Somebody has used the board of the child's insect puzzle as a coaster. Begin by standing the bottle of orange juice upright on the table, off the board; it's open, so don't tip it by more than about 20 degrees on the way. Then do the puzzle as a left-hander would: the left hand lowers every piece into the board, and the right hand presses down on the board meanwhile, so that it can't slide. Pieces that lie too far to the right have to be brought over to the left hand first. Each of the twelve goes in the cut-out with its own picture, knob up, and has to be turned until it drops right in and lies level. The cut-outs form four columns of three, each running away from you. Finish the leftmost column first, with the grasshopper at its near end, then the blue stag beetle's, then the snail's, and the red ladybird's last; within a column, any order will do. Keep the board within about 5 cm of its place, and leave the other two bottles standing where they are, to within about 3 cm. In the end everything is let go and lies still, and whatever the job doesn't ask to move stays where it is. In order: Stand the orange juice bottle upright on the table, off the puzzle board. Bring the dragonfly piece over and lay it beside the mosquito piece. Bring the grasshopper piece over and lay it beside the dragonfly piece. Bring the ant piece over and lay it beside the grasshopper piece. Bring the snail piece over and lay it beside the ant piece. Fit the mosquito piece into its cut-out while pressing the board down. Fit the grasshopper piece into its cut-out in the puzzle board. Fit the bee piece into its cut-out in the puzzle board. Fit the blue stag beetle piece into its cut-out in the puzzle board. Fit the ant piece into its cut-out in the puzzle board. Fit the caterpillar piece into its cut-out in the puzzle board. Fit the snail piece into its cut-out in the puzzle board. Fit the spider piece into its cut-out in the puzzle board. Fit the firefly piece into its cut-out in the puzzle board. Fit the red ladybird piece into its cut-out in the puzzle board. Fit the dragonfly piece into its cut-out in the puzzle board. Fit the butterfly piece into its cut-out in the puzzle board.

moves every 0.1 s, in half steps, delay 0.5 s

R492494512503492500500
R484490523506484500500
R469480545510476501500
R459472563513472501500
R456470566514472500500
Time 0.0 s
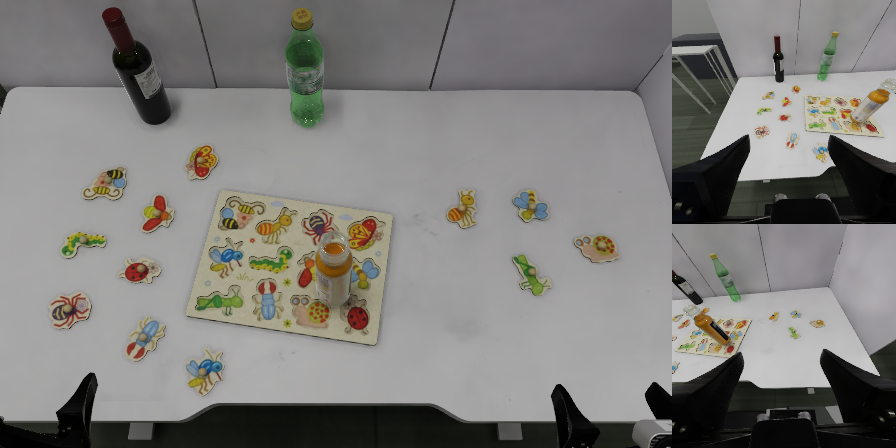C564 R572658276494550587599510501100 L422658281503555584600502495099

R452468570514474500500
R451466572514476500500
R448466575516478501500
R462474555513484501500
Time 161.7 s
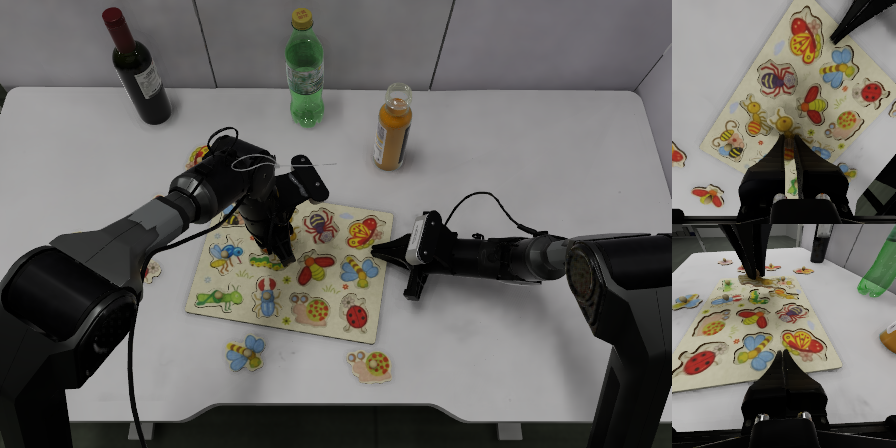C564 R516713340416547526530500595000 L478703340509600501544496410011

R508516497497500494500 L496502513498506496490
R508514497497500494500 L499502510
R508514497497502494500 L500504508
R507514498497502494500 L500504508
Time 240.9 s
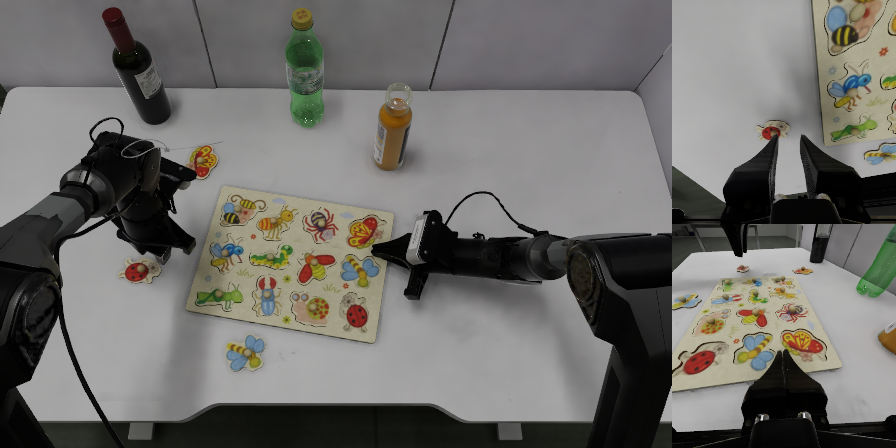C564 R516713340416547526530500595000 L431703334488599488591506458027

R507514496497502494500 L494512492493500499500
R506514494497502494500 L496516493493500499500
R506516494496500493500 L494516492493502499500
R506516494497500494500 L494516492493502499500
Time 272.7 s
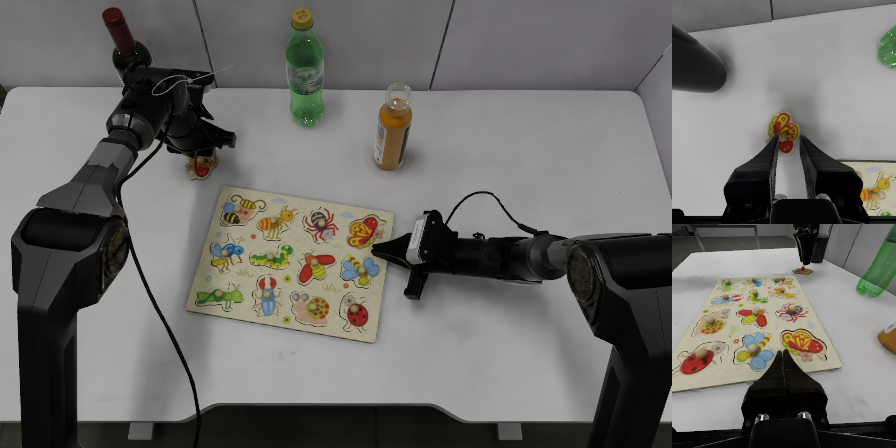C564 R517713340416547526530500595000 L444709384504598519599498486026

R506516494497500494500 L489486495
R506514494497500494500 L491488495
R506514494497500494500 L494488494
R506514494497500494500 L497488494
R506514494497500494500 L500488497
R506514494497502494500 L500492500
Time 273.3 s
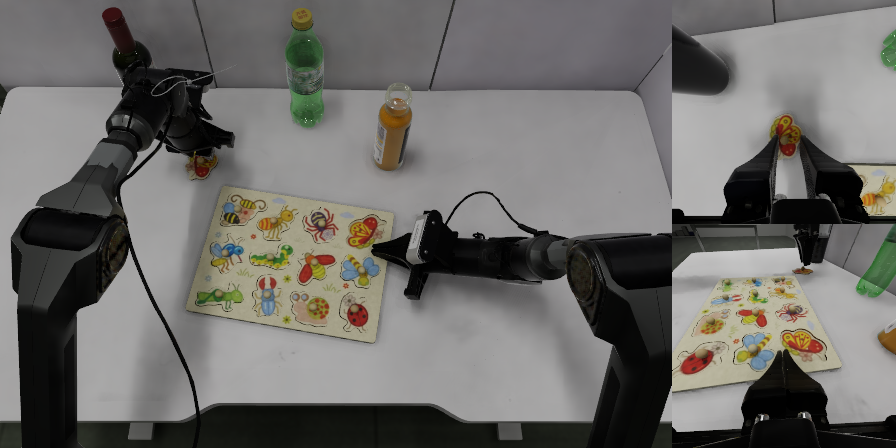C564 R517713340416547526530500595000 L443709384504598520599499486026

R506514494497502494500
R506516494497500494500
R506516494496500493500
R506514494497500494500
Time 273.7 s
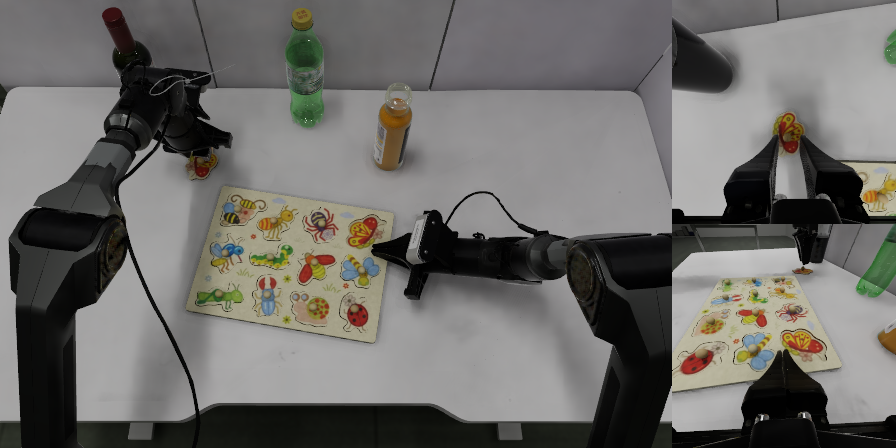C564 R517713340416547526530500595000 L442708384503598519599500486026

R506514494497500494500 L499516501
R506514494497500494500 L497530500
R506514494497500494500 L497540500
R506514494497502494500 L499544501
R506514494497500494500 L500538503
R506514494497500494500 L501534501
R506516494496500493500 L500526500
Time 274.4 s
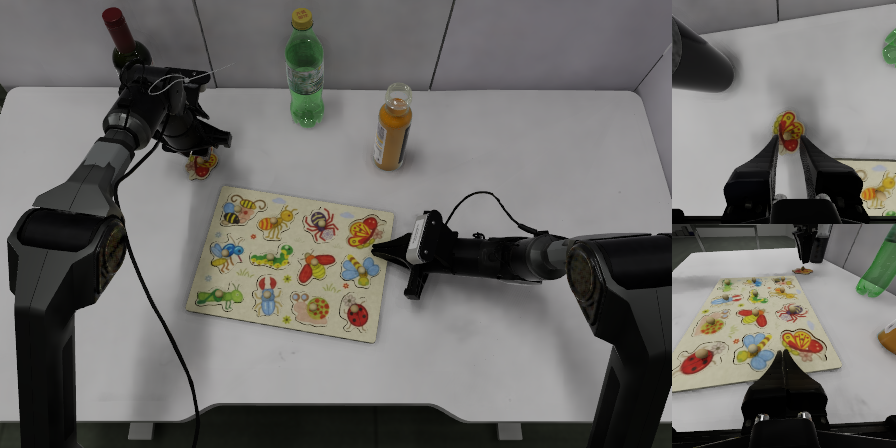C564 R517713340416547526530500595000 L442708383503598519599500486026

R506514494497500494500 L500520500
R506514494497502494500 L500518500
R506514494497500494500 L500518500
R506516494496500493500 L500518500
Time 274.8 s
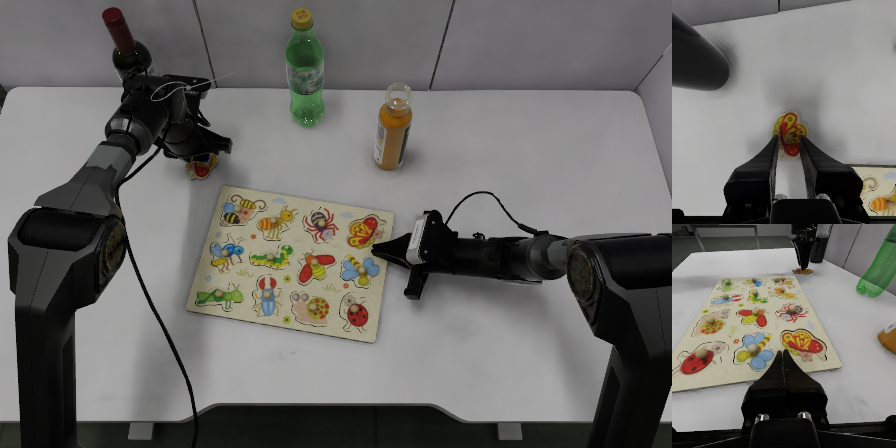C564 R517713340416547526530500595000 L442712383503598520599500486026

R506516494496500493500 L500516500
R506514494497500494500 L500508500499502501493
R506514494497500494500 L500502500500502500493
R506514494497500494500 L500502500500500500476
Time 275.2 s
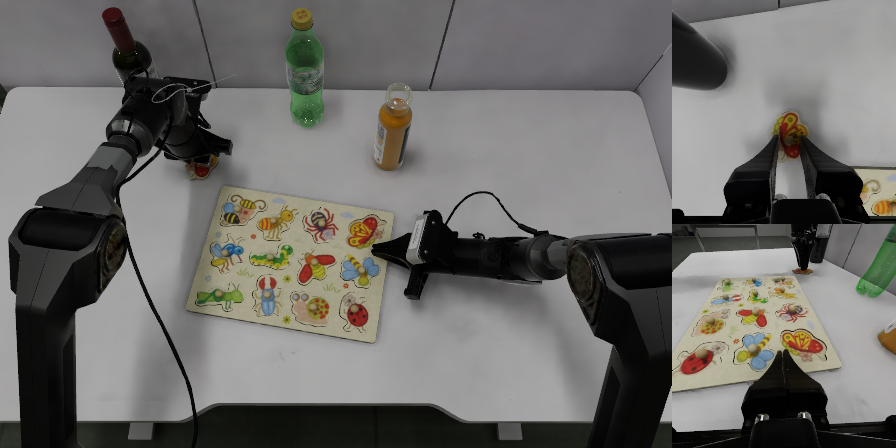C564 R517713340416547526530500595000 L442713383503598520599500486026

R506514494497500494500 L500502500500500500479
R506514494497500494500 L500484497499500501490
R506514494497500494500 L500464497499500501490
R506514494497500494500 L500440497497500500490
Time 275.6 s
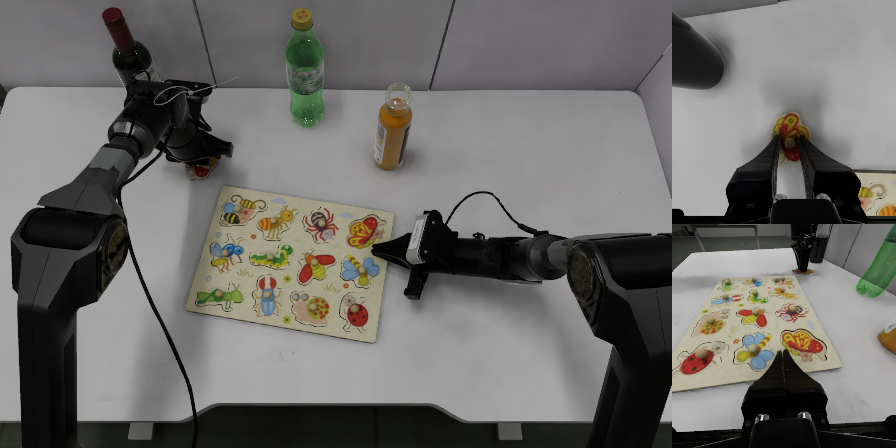C564 R517713340416547526530500595000 L442715383503598520599500486022

R506514494497502494500 L501418499
R506514494497502494500 L501408499
R506514494497500494500 L501408499
R506516494496500493500 L501432501503456489490
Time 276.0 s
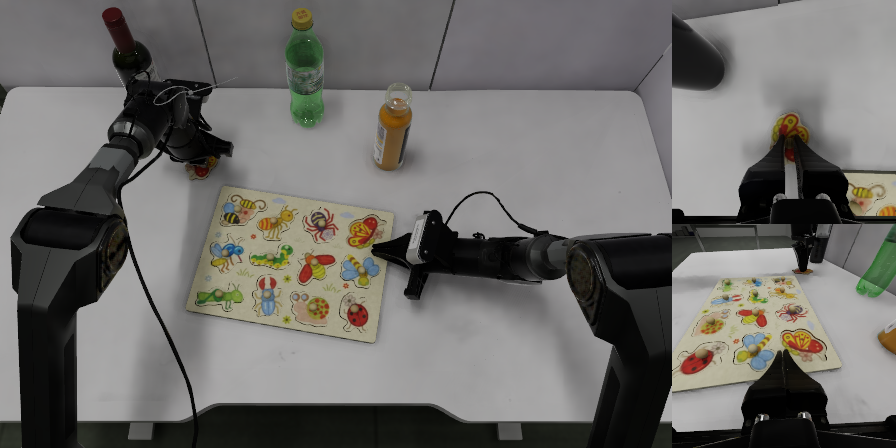C564 R517713340416547526530500595000 L442714384503598520599500486011

R506516494496500493500 L501454501501412479490
R506514494497500494500 L503470500499374469490
R506514494497500494500 L503476500499362466490
R506514494497500494500 L503476500499358466490
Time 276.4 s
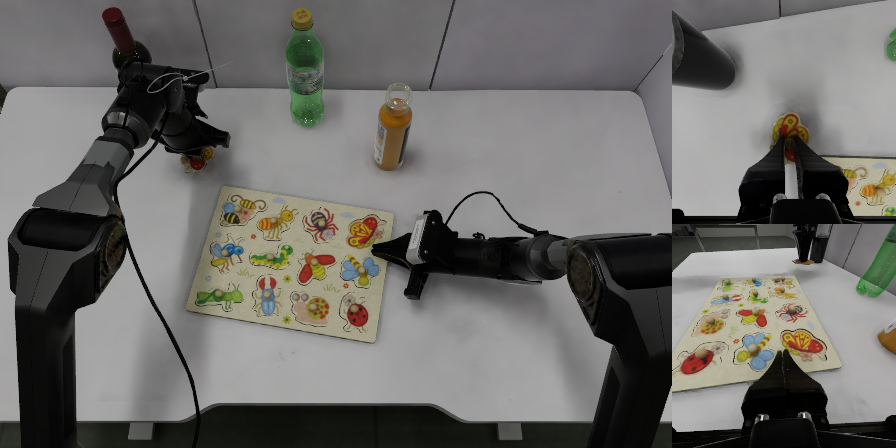C564 R517713340416547526530500595000 L442706383502598517599500486011

R506514494497500494500 L503476500499358466490
R506516494497500494500 L501478487498398479490
R506514494497500494500 L497478475496436490490
R506514494497500494500 L492480451493460502490
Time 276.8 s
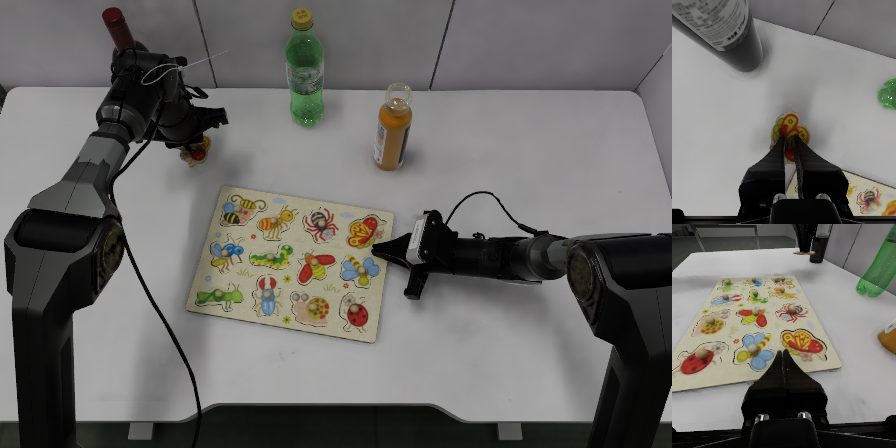C564 R517713340416547526530500595000 L441702383503598518595492531011

R506514494497502494500 L493482432490464507490
R506514494497502494500 L494484422489462512490
R506516494496500493500 L495484424490460513490
R506516494496500493500 L494486422493460513490
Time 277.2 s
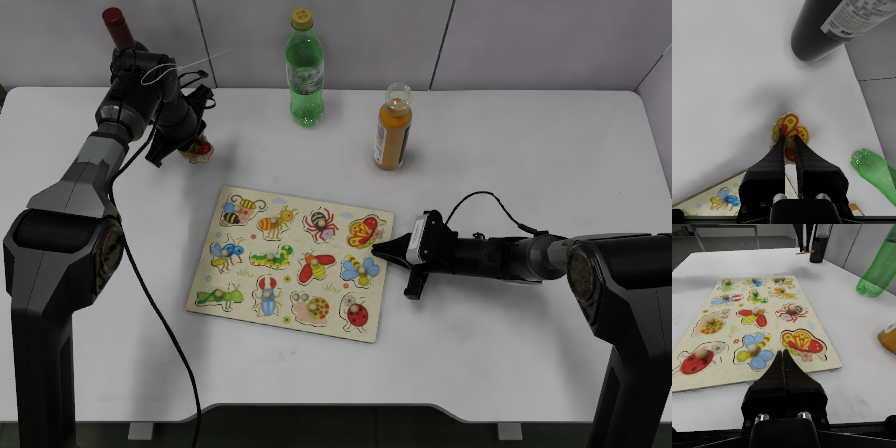C564 R517713340416547526530500595000 L441702383503598518551483585011

R506514494497500494500 L492490421493460513490
R506514494497500494500 L492506424495462514490
R506514494497500494500 L494520434495464514490
R506514494497500494500 L497518453499474510490
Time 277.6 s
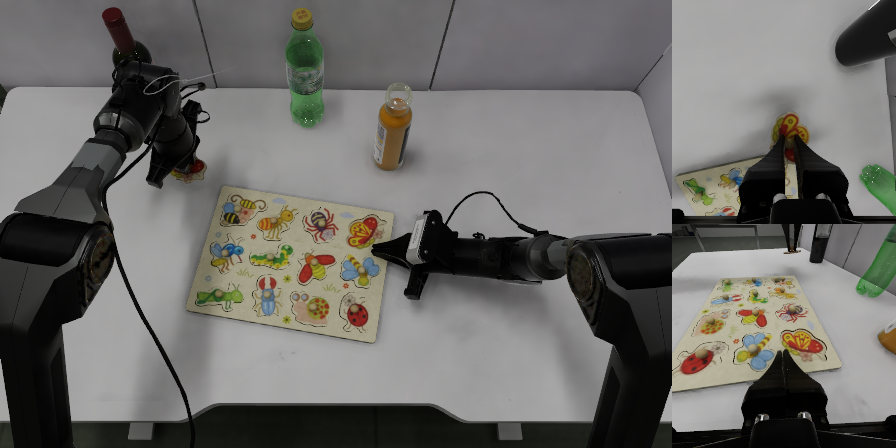C564 R517713340416547526530500595000 L438701372495599510533492594011

R506514494497500494500 L499522472502484507490
R506514494497500494500 L501522487504492504490
R506514494497502494500 L501522493503494503490
R506514494497500494500 L503520494
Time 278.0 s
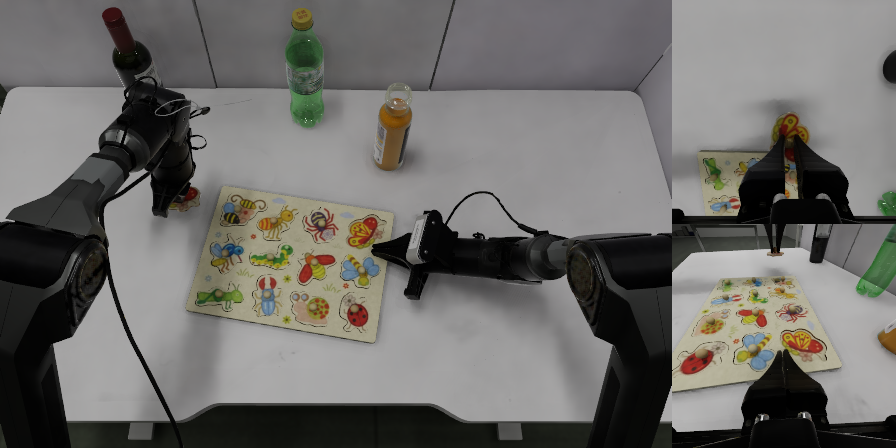C564 R517713340416547526530500595000 L436703358486599502512500599011

R506514494497500494500 L504520493
R506516494496500493500 L504520493
R506514494497500494500 L504518496
R506514494497502494500 L503516497
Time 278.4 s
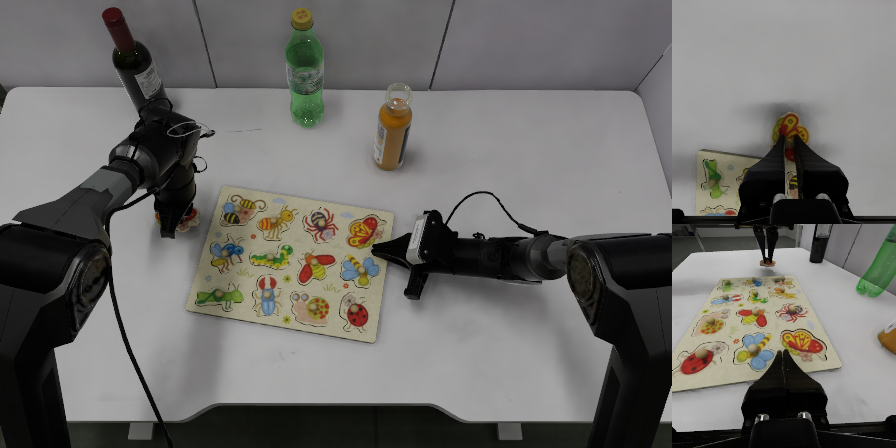C564 R517713340416547526530500595000 L436708353482598500503501600011

R506514494497500494500 L504516498
R506516494497500494500 L503516497
R506516494496500493500 L503512497
R506514494497500494500 L503506497
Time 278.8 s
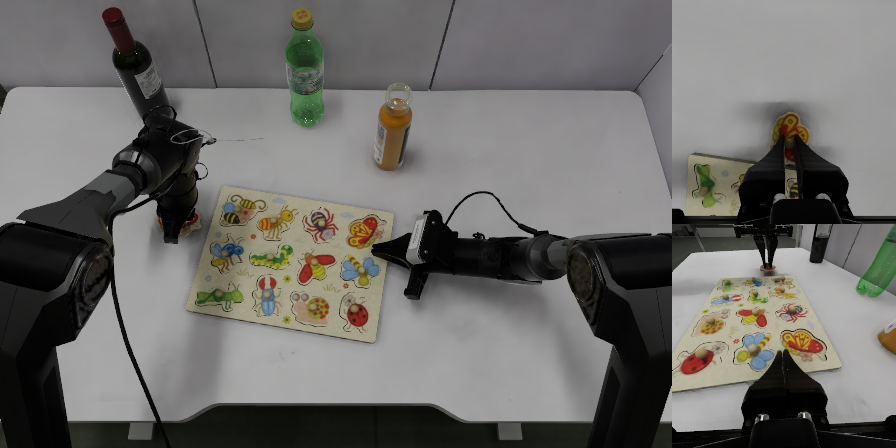C564 R517713340416547526530500595000 L436711353482598500501500600011

R506514494497500494500 L503502497
R506514494497500494500 L503502497
R506514494497502494500 L504502496
R506514494497502494500 L503502497
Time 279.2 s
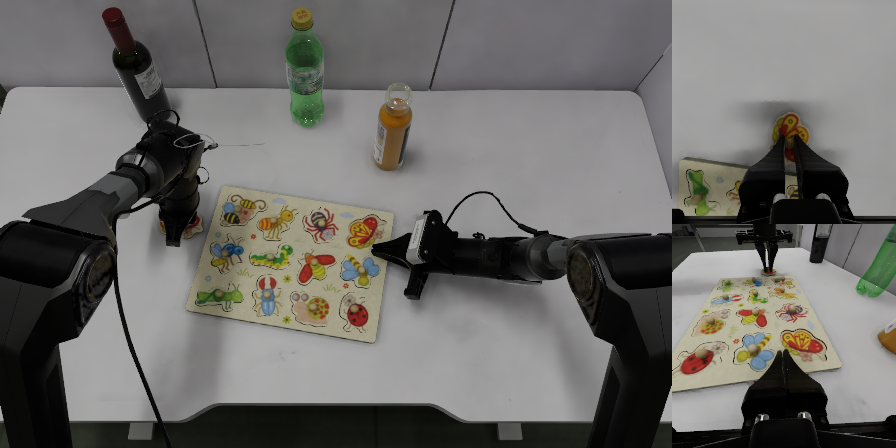C564 R517713340416547526530500595000 L436714353482598500501500600011

R506516494497500494500 L503502497
R506516494496500493500 L503502497
R506514494496500493500
R506514494497500494500
R506514494497500494500
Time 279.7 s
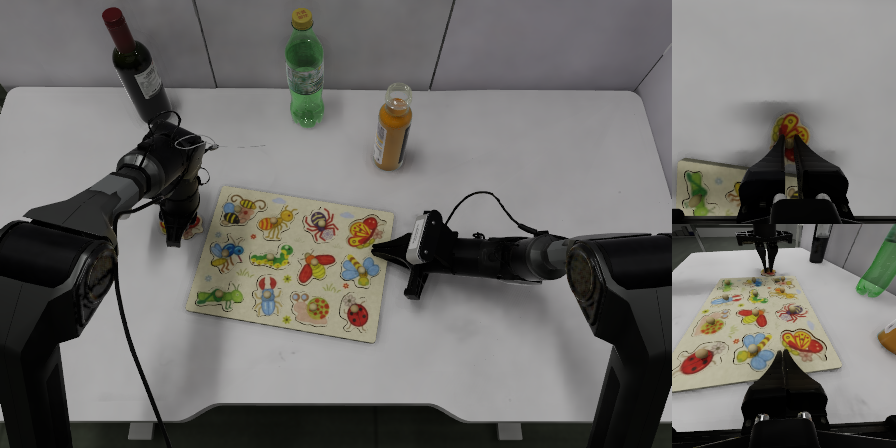C564 R517713340416547526530500595000 L436714353481598500501500600011

R506514494497500494500
R506514494497500494500
R506514494497500494500 L501502499500498500517
R506514494497500494500 L501502499500498500517
R506514494497500494500 L501492499500498500514
R506514494497500494500 L499482501
R506514494497500494500 L497460500
R506514494497500494500 L497440500
R506514494497500494500 L499422501
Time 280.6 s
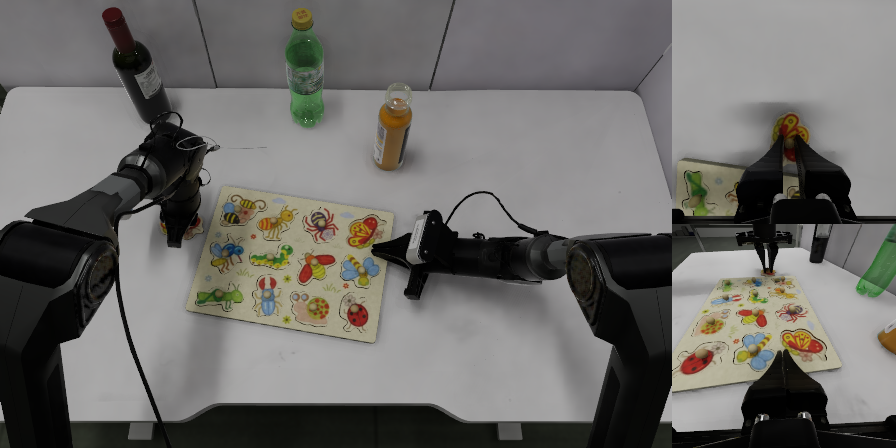C564 R517713340416547526530500595000 L436714353481598500501500600019

R506514494497500494500 L500412506
R506514494497500494500 L502432507494546500500
R506514494497500494500 L500454506483592500500
R506514494497500494500 L502470504477626501500
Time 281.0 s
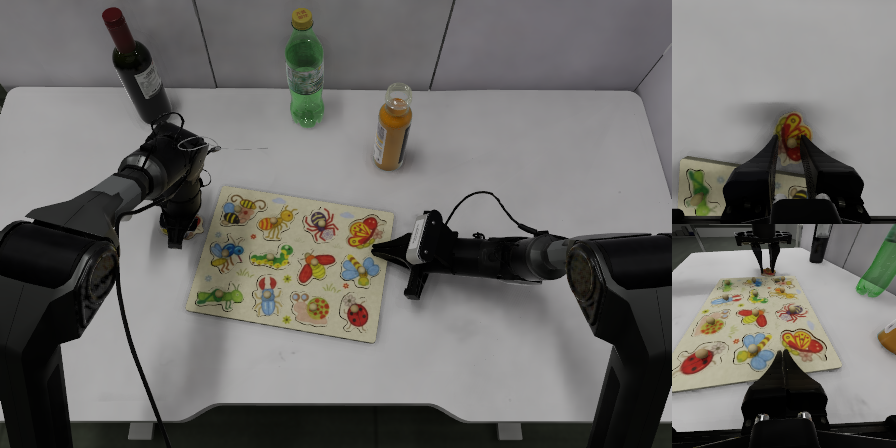C564 R517713340416547526530500595000 L436714352480598499501501600027

R506514494497502494500 L500476506475638501500
R506514494497500494500 L500476506475640501500
R506516494497500494500 L500478506475640501500
R506516494496500493500 L500478506475640501500
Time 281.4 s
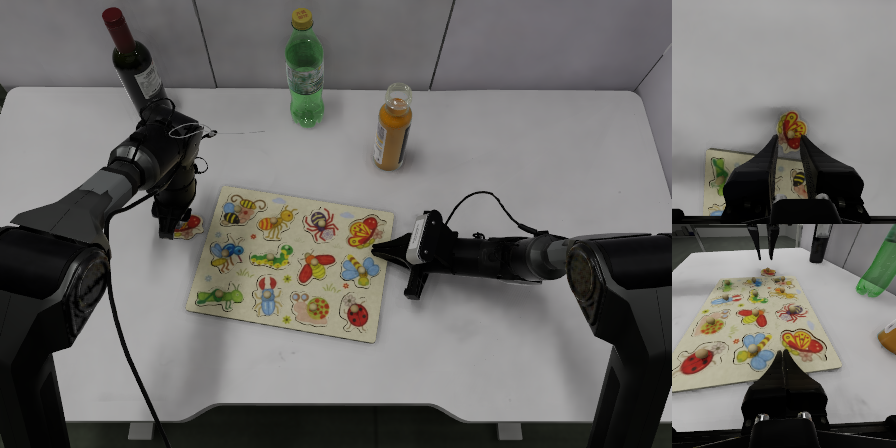C564 R517713340416547526530500595000 L436705352479598499512504599027

R506514494497500494500 L500478506475640501500
R506514494497500494500 L500478506475642501500
R506514494497500494500 L499478504475642501500
R506514494497500494500 L499478504475642501500
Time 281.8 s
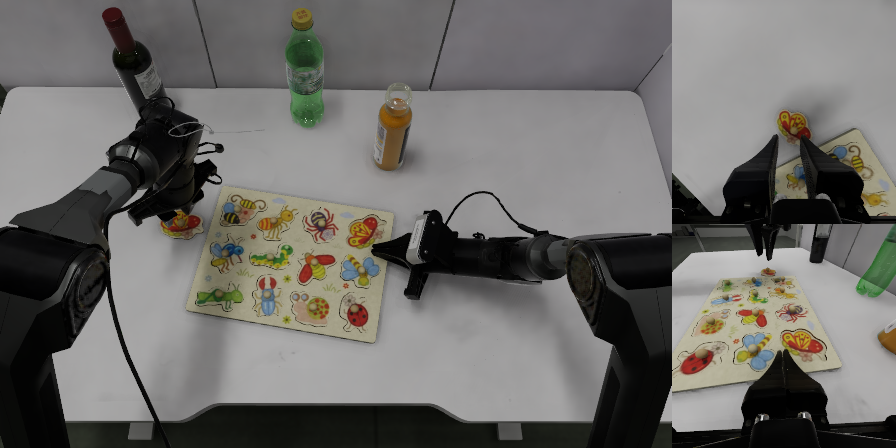C564 R517713340416547526530500595000 L436705352479598498576518563027

R506514494497500494500 L500478506475640501500
R506514494497500494500 L499478507475640501500
R506514494497500494500 L499480507475640501500
R506514494497500494500 L499480507486602489500
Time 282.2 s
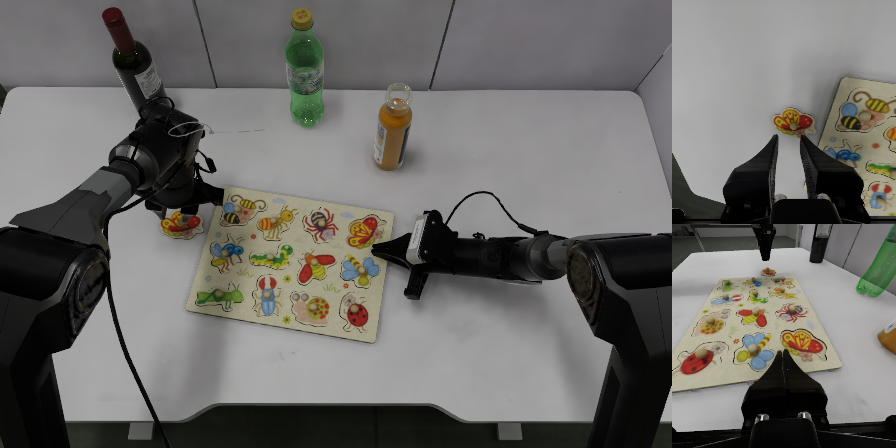C564 R517713340416547526530500595000 L436705352478597498597522488027

R506514494497500494500 L499480507495562479500
R506514494497502494500 L500480508501530467500
R506514494497500494500 L497478511503520462500
R506514494497500494500 L497478511505520460500
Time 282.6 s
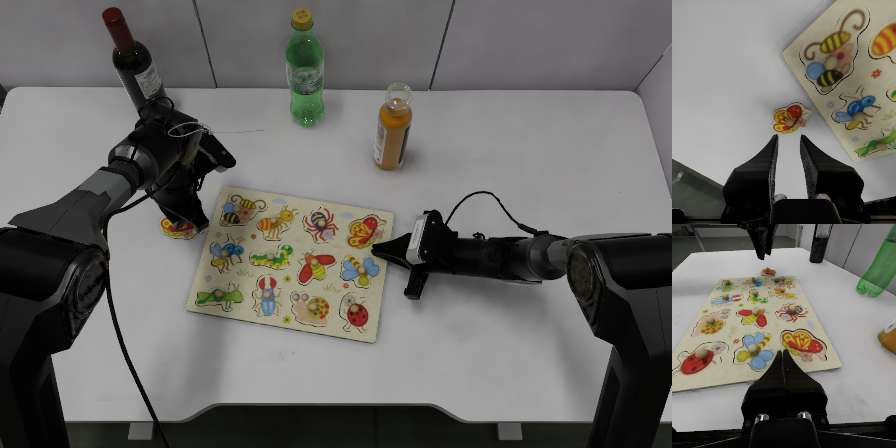C564 R517713340416547526530500595000 L436705351477597498559513420027

R506516494497500494500 L499478510508522460500
R506514494497500494500 L502480510509522459500
R506514494497500494500 L502480510510520460500
R506516494497500494500 L500488511512520459500
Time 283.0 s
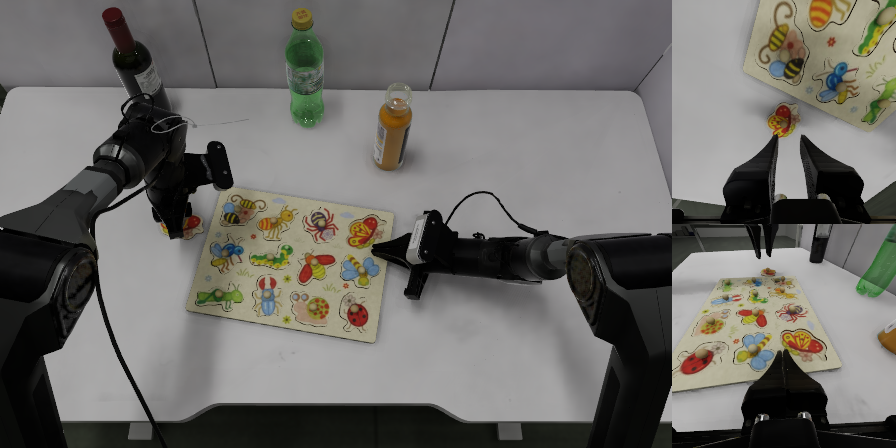C564 R517713340416547526530500595000 L437705350487599497526501404027

R506514494497500494500 L500494511513520460500
R506514494497500494500 L500492511511514471500
R506514494497500494500 L500496511508508483500
R506514494497502494500 L499502510505502491500
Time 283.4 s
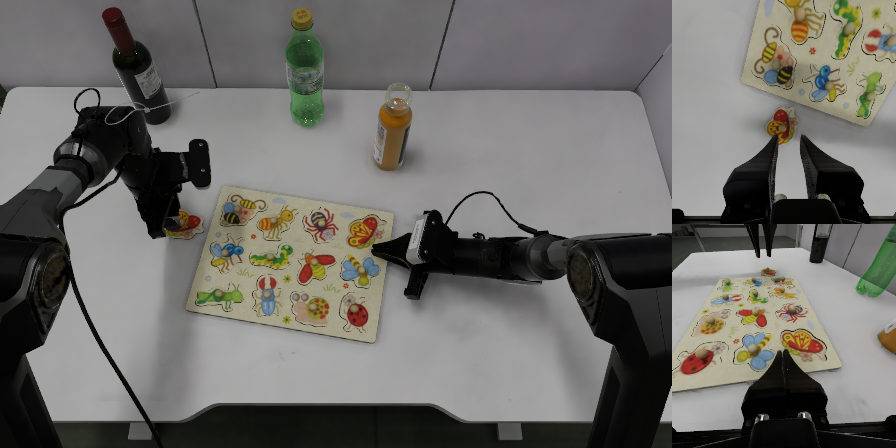C564 R517713340416547526530500595000 L437705350509600497516496401027

R506514494497500494500 L499508507504502493500
R506514494497500494500 L497510506504502493500
R506514494497500494500 L496510507504502493500
R506514494497500494500 L496502507506502494500
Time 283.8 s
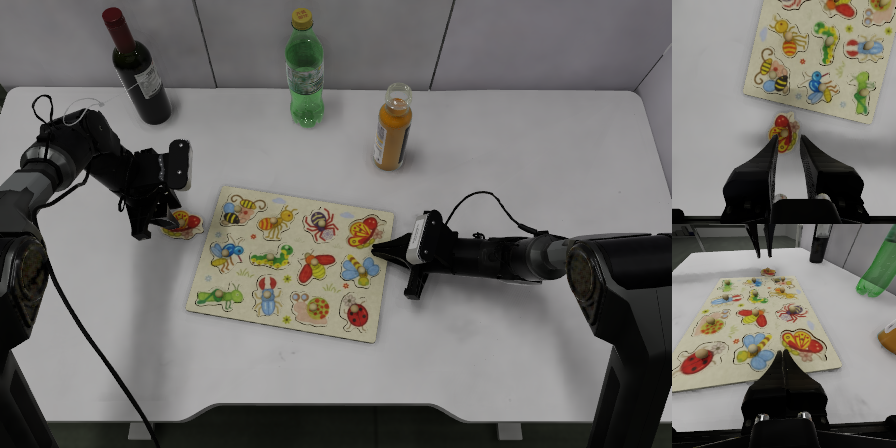C564 R517713340416547526530500595000 L437705351527596500506498400027

R506514494497500494500 L496496507504500496500
R506514494497500494500 L496492507
R506514494497500494500 L496490507
R506514494497500494500 L496490507
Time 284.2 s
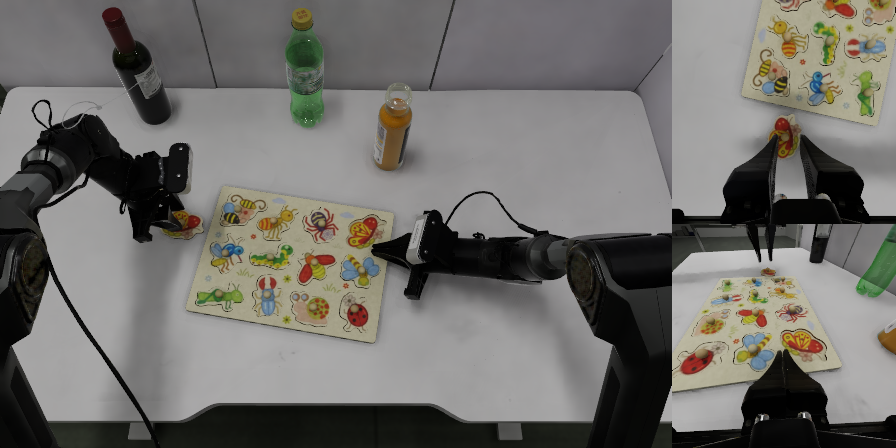C564 R517713340416547526530500595000 L437708351530595500504499400027

R506514494497502494500 L496490507
R506514494497502494500 L496492507
R506514494497500494500 L497492506
R506516494496500493500 L500492506
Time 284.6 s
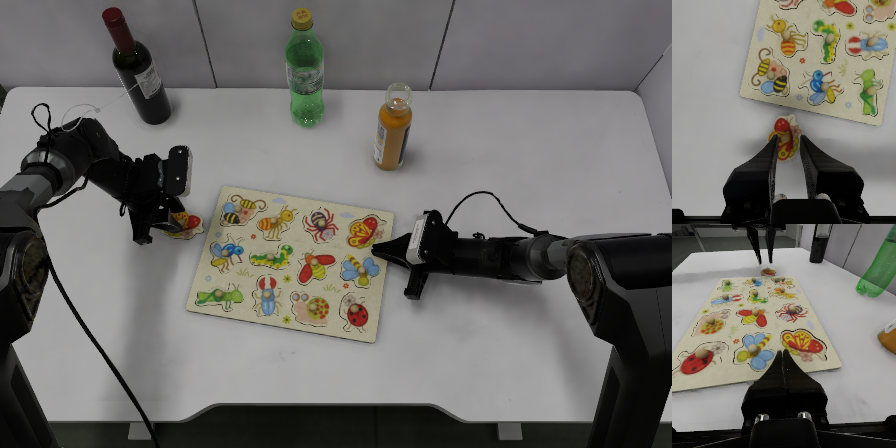C564 R517713340416547526530500595000 L437709351532595500504499400027

R506516494496500493500 L502494504
R506514494497500494500 L500494503
R506514494497500494500 L501496501
R506514494497500494500
R506514494497500494500
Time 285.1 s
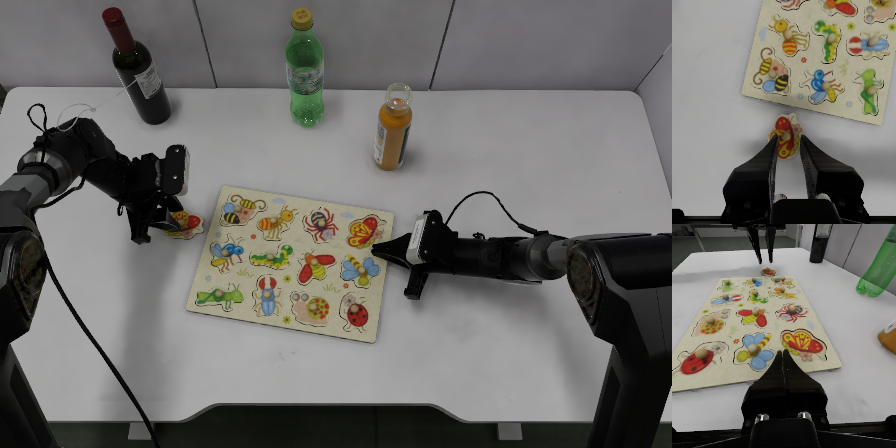C564 R517713340416547526530500595000 L437708351532595501505499400027

R506514494497500494500
R506514494497500494500
R506514494497500494500 L503512500
R506514494497500494500 L506526503
R506514494497502494500 L504536501
R506514494497500494500 L501546501
R506516494497500494500 L501542499
R506516494497500494500 L501536496
R506514494497500494500 L503526494
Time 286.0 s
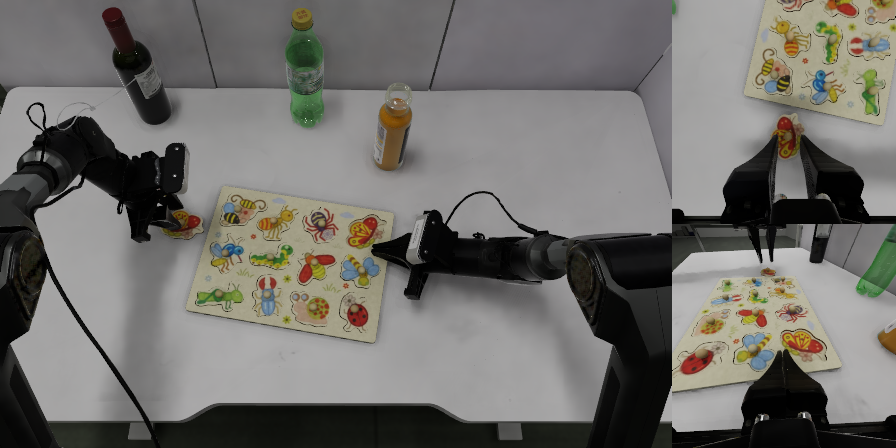C564 R517713340416547526530500595000 L437708352533595502504500400027

R506514494497500494500 L501520493
R506514494497500494500 L501518493
R506514494497500494500 L501518493
R506514494497500494500 L501518493497500500492
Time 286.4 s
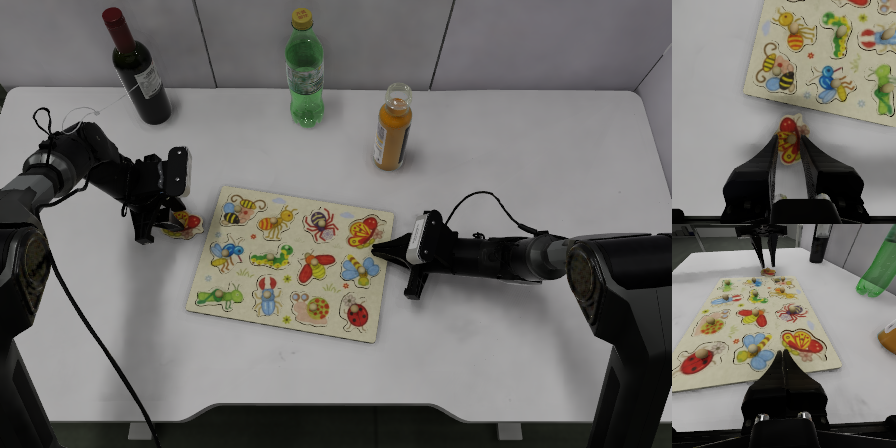C564 R517713340416547526530500595000 L437712353533594503505501400027

R506514494497500494500 L501516493497500500492
R506514494497500494500 L503514494497500500476
R506514494497500494500 L501508496499500501480
R506514494497500494500 L501488499500500500490
R506514494497502494500 L501472499500500500490
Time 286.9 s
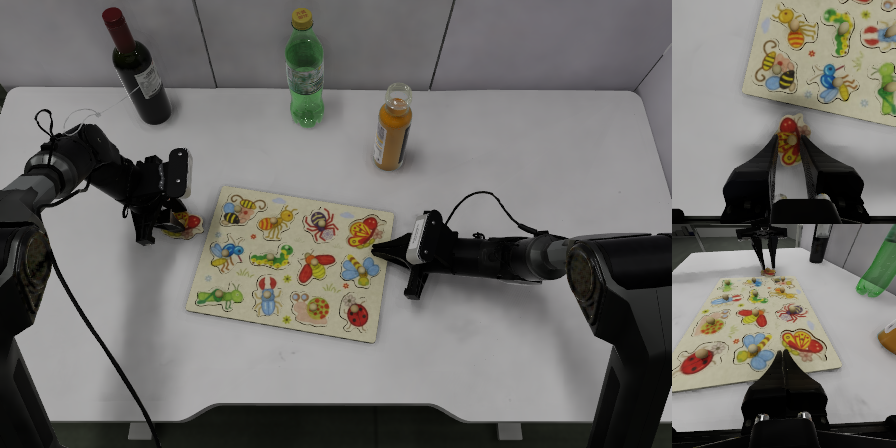C564 R517713340416547526530500595000 L437713353533594503505502400026

R506514494497502494500 L508444497499498501490
R506514494497500494500 L515414495
R506516494496500493500 L541420498497490506490
R506516494496500493500 L564438497497484509490
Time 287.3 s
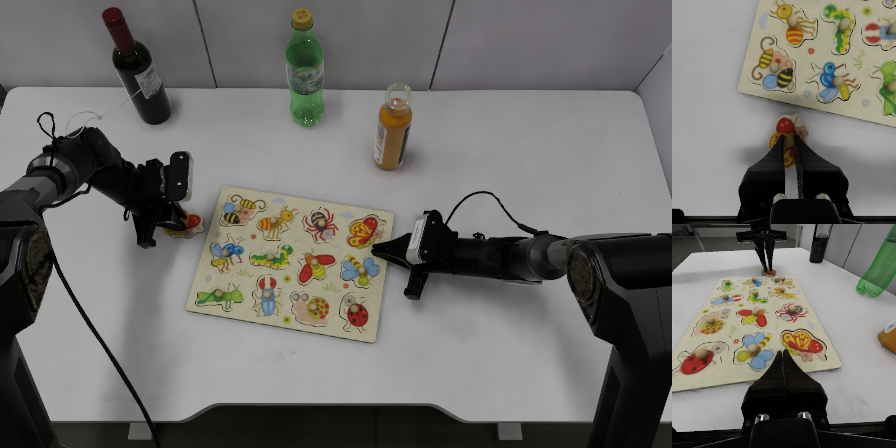C564 R517713340416547526530500595000 L437714352533594502505501400011

R506514494497500494500 L575462497493480510490
R506514494497500494500 L579472495496478510490
R506514494497500494500 L578476499496474510490
R506516494497500494500 L579480501499474510490
R506514494497500494500 L582478506502472510490
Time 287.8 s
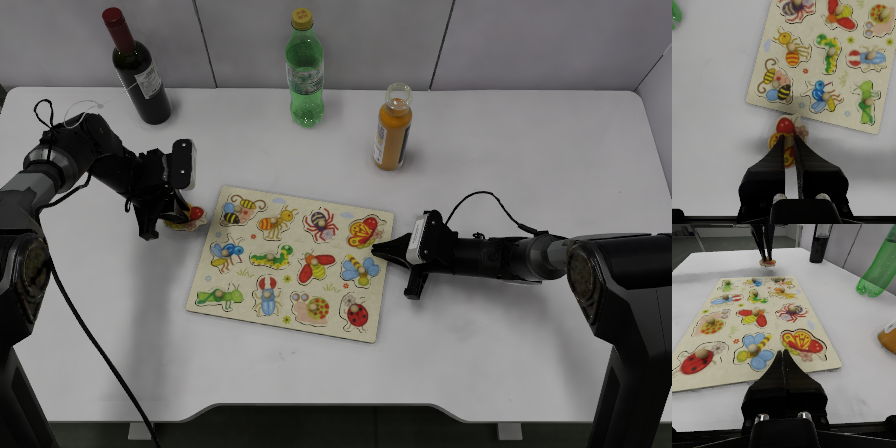C564 R517713340416547526530500595000 L441706352532595501508499400011

R506514494497500494500 L582482506503472508490
R506514494497500494500 L584484508503470508490
R506514494497500494500 L582490506503470506490
R506514494497500494500 L582492506503468506490
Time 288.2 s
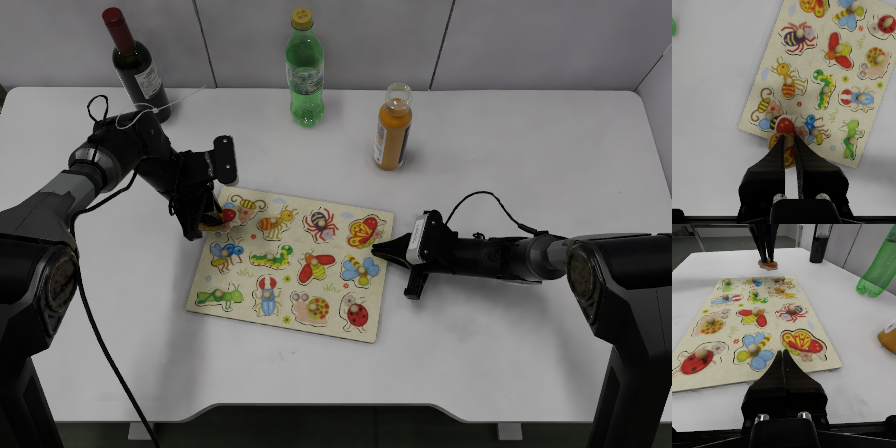C564 R517713340416547526530500595000 L456704349527596499519494402011

R506514494497502494500 L582490506504468507490
R506514494497502494500 L584490508506468506490
R506516494497500494500 L585490506506468503490
R506516494497500494500 L585490506506468503490
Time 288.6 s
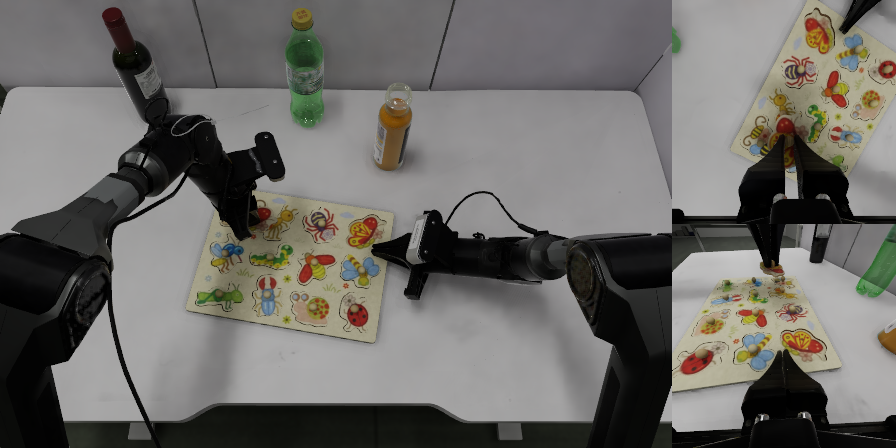C564 R517713340416547526530500595000 L470702349522597502533494406011

R506514494497500494500 L585490506507466501490
R506514494497500494500 L584490505507466501490
R506514494497500494500 L578490502504466501490
R506516494496500493500 L550490503504476501490
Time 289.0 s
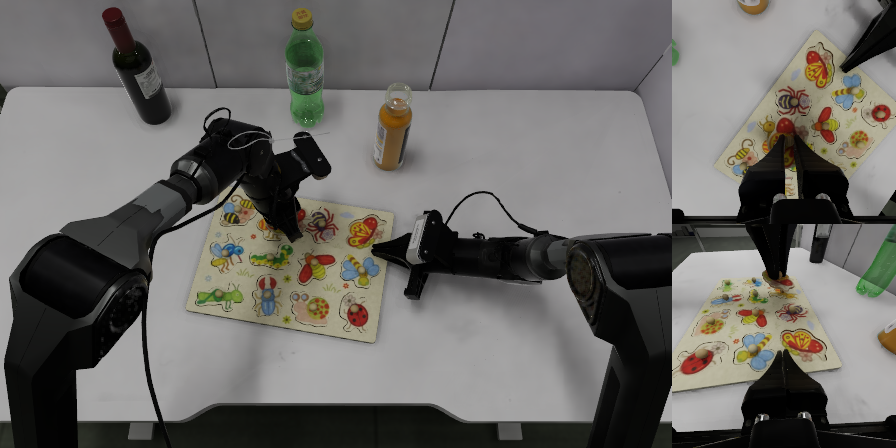C564 R517713340416547526530500595000 L485702348518598506548496413011

R506514494497500494500 L537500505504480501490
R506514494497500494500 L530508509506484500490
R506514494497500494500 L531512511506484500490
R506514494497500494500 L530510509506486500490
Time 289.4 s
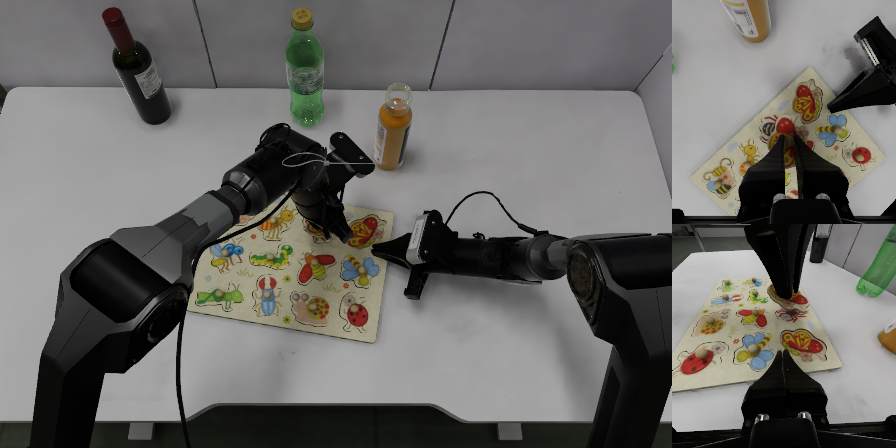C564 R517713340416547526530500595000 L500703348516598511563498422011

R506514494497500494500 L523500511507490498490
R506514494497500494500 L516498512507494498490
R506514494497500494500 L512498514507496498490
R506516494497500494500 L512500514507498498490
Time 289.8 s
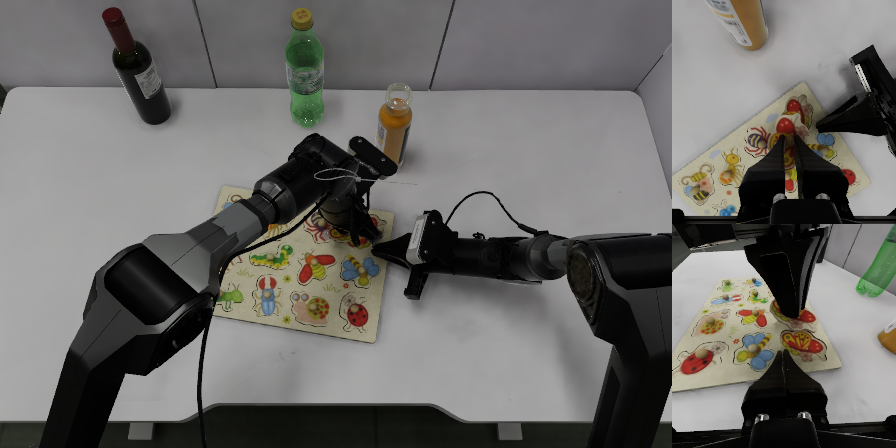C564 R517713340416547526530500595000 L507705347514598512571499430011

R506514494497500494500 L512500514507498498490
R506514494497500494500 L512500514507498498490
R506514494497500494500 L512498514507498498490
R506514494497502494500 L510496515507500498490
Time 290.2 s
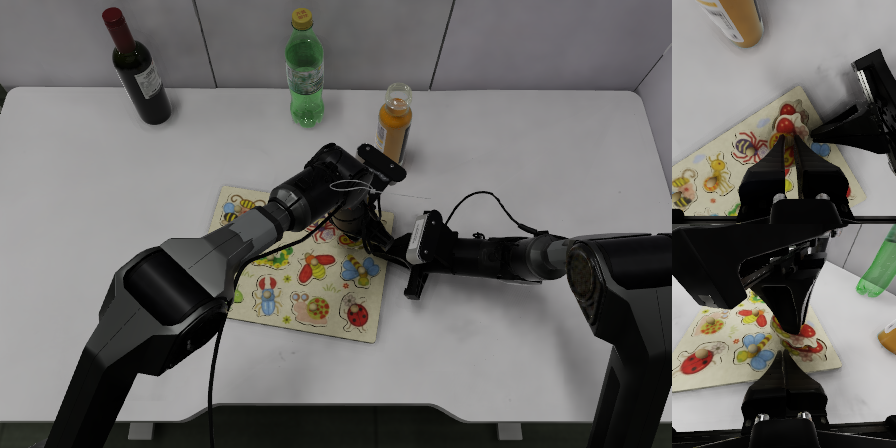C564 R517713340416547526530500595000 L510708346513598513574499433011

R506514494497500494500 L507492515507500498490
R506514494497500494500 L506488514507500498490
R506516494496500493500 L503484514507500498490
R506514494497500494500 L503486514507500498490
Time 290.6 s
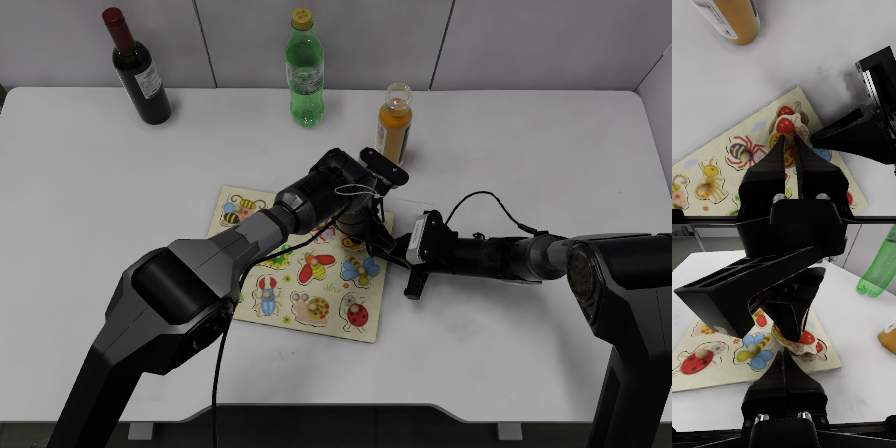C564 R517713340416547526530500595000 L511711346513598513575499433011

R506514494497500494500 L503486514507500498490
R506514494497500494500 L503486514507500498490
R506514494497502494500 L503486511
R506514494497500494500 L503488508
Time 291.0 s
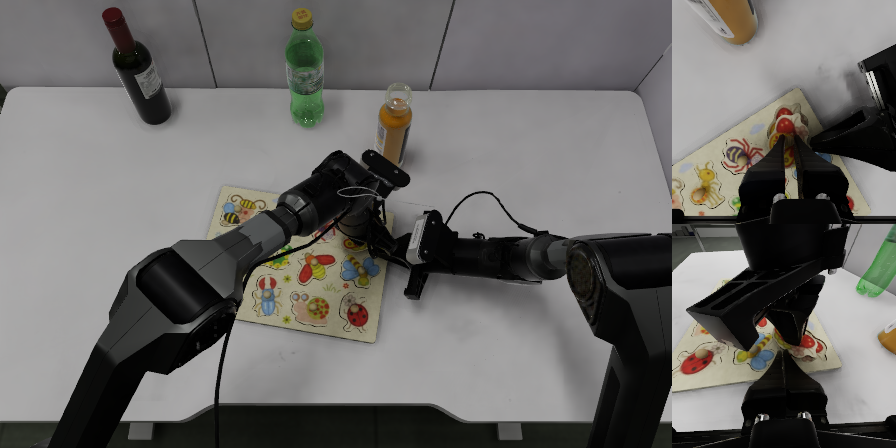C564 R517713340416547526530500595000 L512712346513598513575499433011

R506514494497500494500 L502492504
R506514494497500494500 L501494501
R506514494497500494500 L501496501
R506514494497500494500 L500496500
R506514494497500494500 L500496500
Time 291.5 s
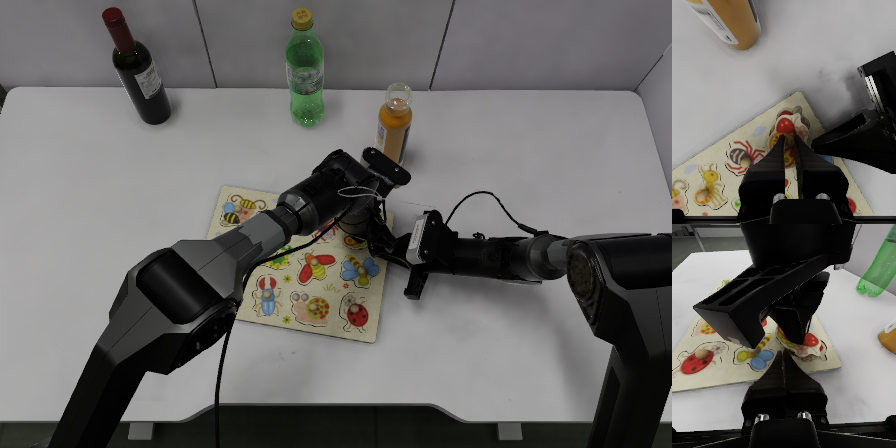C564 R517713340416547526530500595000 L512711348513598515574501433011

R506514494497500494500
R506514494497502494500
R506514494497500494500 L501502499
R506516494497500494500 L501508496
R506516494496500493500 L501514496499500501490
R506514494497500494500 L500520494
R506514494497500494500 L498520496
R506514494497500494500 L498520496
R506514494497500494500 L497522497
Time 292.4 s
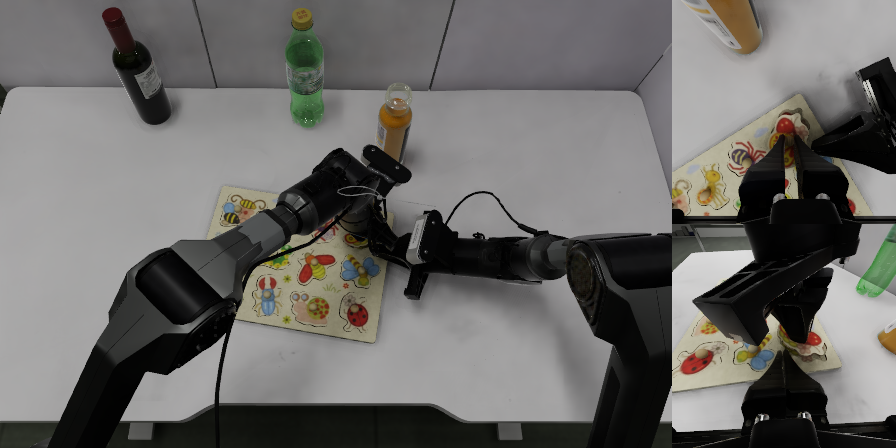C564 R517713340416547526530500595000 L512711348514598516575501433011

R506514494497500494500 L497524497
R506514494497502494500 L497524497
R506514494497500494500 L499522499
R506516494497500494500 L500520500
